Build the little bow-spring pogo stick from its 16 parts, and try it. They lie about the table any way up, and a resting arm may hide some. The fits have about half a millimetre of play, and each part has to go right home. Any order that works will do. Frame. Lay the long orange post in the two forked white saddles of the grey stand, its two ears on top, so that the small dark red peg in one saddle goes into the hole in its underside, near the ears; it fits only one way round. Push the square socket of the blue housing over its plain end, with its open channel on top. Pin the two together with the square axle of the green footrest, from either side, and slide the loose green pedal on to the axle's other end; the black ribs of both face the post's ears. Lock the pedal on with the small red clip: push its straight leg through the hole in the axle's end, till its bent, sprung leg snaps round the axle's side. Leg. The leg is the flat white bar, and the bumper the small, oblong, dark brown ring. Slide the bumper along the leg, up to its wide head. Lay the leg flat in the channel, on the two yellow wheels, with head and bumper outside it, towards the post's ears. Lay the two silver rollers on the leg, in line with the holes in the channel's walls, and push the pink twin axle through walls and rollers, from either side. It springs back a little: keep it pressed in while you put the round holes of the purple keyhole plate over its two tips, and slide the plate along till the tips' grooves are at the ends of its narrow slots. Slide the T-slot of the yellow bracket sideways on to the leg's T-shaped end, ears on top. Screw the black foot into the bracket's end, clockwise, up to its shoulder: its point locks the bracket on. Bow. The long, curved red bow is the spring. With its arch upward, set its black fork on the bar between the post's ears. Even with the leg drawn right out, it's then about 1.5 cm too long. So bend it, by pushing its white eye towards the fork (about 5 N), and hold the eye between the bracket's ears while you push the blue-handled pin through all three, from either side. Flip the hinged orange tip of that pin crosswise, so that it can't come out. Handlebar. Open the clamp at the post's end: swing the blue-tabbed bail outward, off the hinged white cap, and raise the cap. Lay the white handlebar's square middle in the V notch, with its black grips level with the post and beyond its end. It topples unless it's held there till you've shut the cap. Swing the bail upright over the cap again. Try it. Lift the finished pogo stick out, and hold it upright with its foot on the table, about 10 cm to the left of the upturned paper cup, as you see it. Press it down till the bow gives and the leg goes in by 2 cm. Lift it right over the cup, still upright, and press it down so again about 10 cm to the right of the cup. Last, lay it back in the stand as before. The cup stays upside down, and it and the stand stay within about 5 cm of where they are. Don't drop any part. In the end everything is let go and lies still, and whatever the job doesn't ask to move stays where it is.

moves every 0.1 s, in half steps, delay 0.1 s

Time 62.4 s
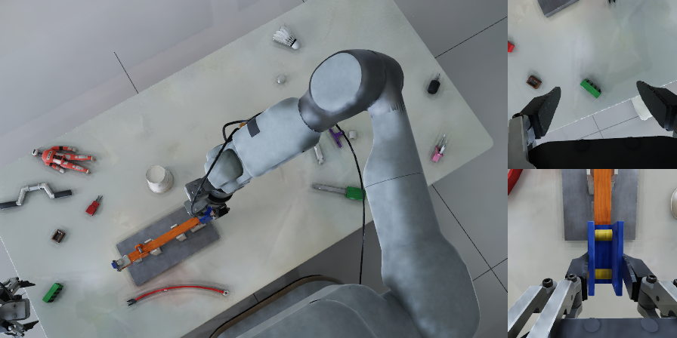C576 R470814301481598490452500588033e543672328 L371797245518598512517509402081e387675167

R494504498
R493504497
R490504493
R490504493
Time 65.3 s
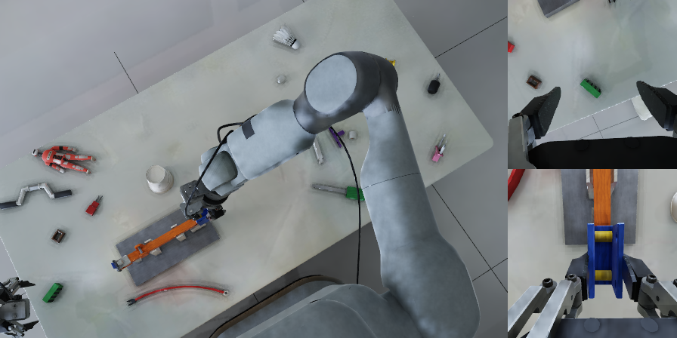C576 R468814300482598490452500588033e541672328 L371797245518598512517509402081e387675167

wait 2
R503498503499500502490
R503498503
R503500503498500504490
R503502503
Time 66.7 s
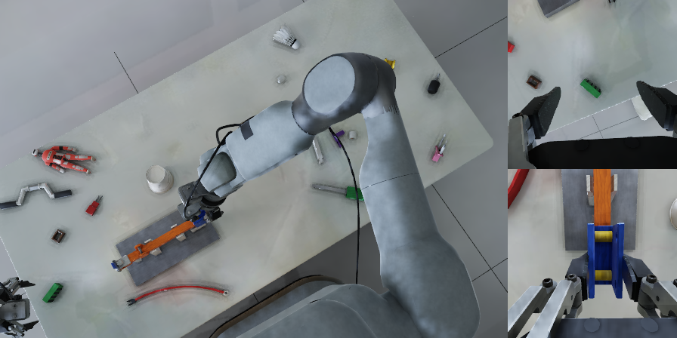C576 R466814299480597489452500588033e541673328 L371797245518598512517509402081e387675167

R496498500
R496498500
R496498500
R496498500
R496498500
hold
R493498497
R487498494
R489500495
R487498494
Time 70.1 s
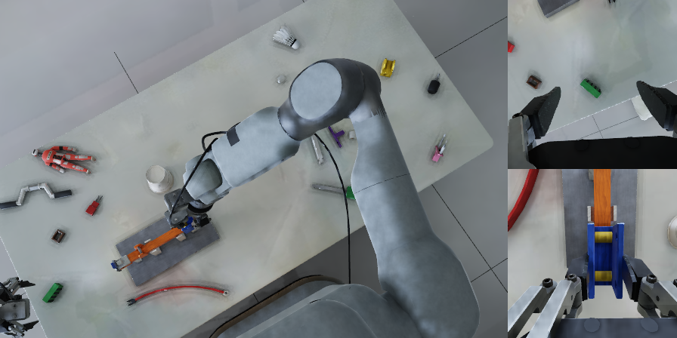C576 R459813295480597489452500588033e535675326 L371797245518598512517509402081e387675167

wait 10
R499502502
R496502500
R496502500
hold
hold
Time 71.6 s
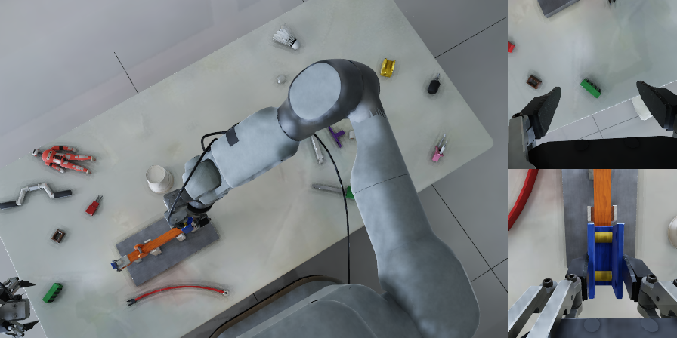C576 R459814295480597489452500588033e535675326 L371797245518598512517509402081e387675167

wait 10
R497502501
R499504502
R499504502501500503514
R499504502501500503512
R502502501502498501510
R516508498
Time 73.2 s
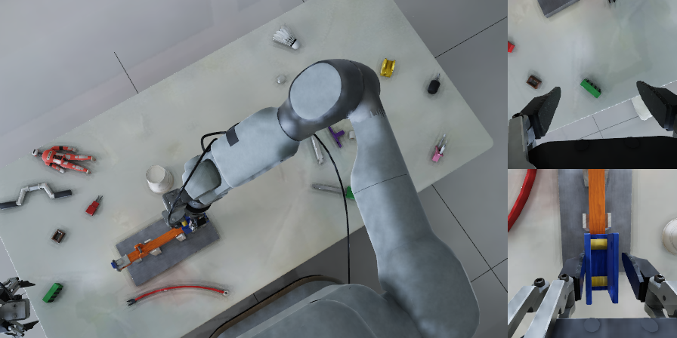C576 R457813295477597489452498588043e535675326 L371797245518598512517509402081e387675167

R518508499
R518508499
R518508499
R518508499
R518508499
R518508499
R513506499
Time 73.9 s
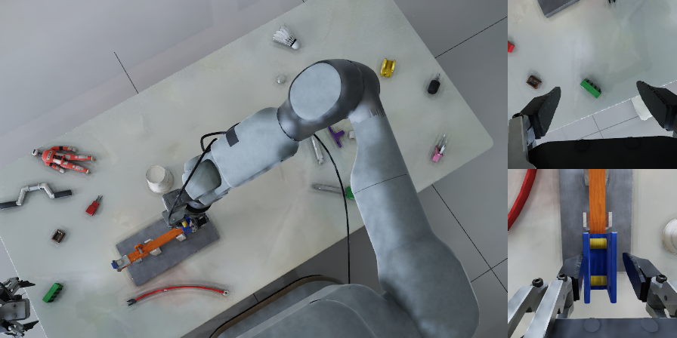C576 R458813295478597489452499587043e535675326 L371797245518598512517509402081e387675167

R509504499
R506504501
R507504499
R504502500
R504502500
R504502500
R504502500
R504502500
R504502502
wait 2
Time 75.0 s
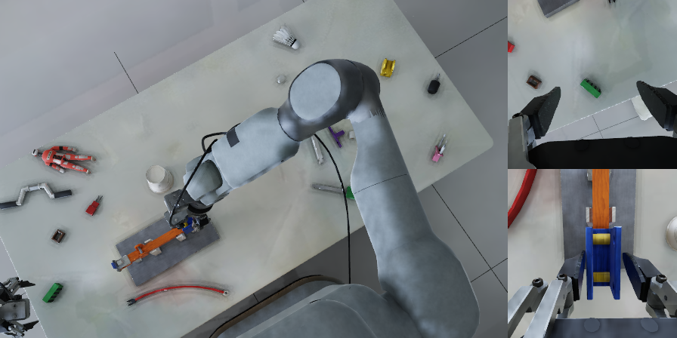C576 R459814295479597489451499587043e537673327 L371797245518598512517509402081e387675167

hold
R515460506500498500500
R530420511500494500500
R547434516506480502513
R562470512508466501513
R549496502505478498508
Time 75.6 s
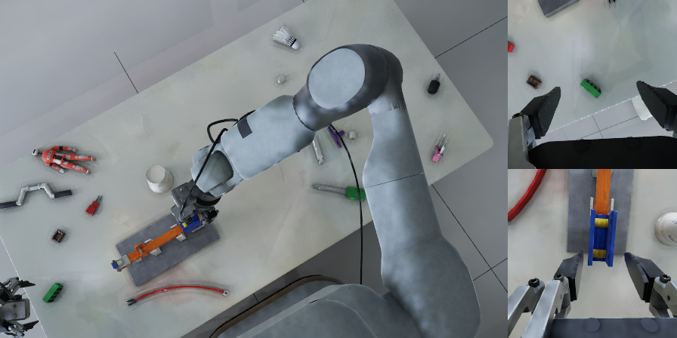C576 R468803297480597490439496579054e542663327 L371797245518598512517509402081e387675167

R545498506504480500500
R558498508508468501500
R572500514509464499500
R571502507506464501500e536480502
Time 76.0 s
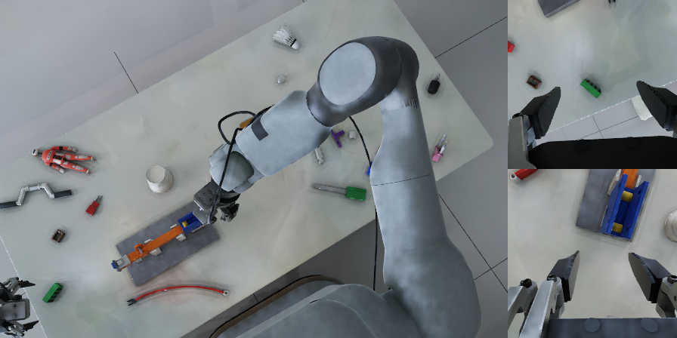C576 R478803299481598491424491564055e546657327 L371797245518598512517509402081e387675167

R572504509509466499500e540486504
R571504507509466499500
R568504503506464501500
R570506509506464501500
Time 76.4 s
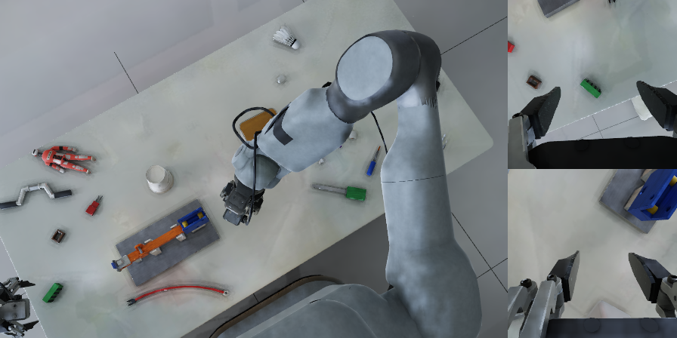C576 R492803302483598493409487540055e551653327 L371797245518598512517509402081e387675167

R570506509509464499500
R570506509509464499500
R571506507506464501500e525486498
R572508509508466501500e527490498
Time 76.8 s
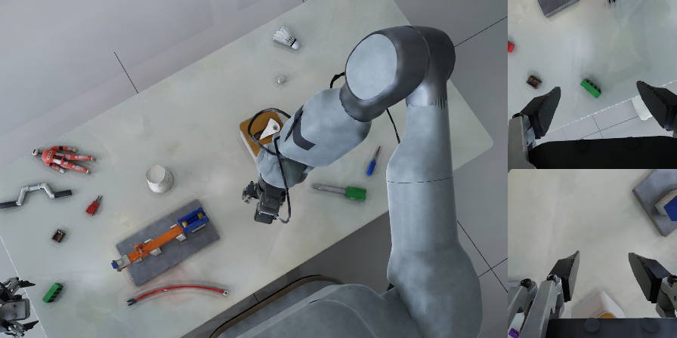C576 R506805304484599495402485512055e554648325 L371797245518598512517509402081e387675167

R569508508509466499500
R570508504507464499500
R569510508507464499500
R571510507507466499500
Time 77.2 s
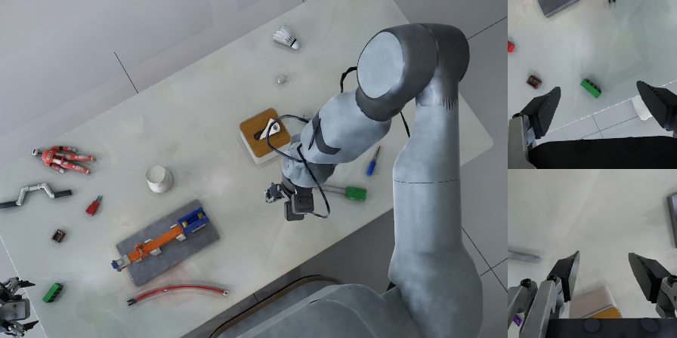C576 R520807306484599498403484484055e556646325 L371797245518598512517509402081e387675167

R571510507508464501500e513496499
R571512507509464499500e517500501
R571512507507466499500
R569512508506466501500
